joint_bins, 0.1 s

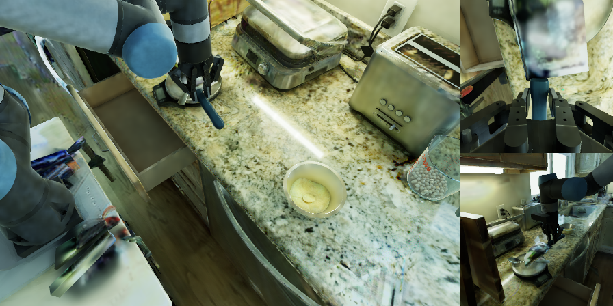R joints -197 -88 123 -124 -94 -97, 451 -19 115, -2 -7 -100, 99 -17 -1, 25. Camera 185 -464 620, 35 43 -83, 78 -63 0

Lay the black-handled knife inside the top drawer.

138 123 134 127 128 132 0
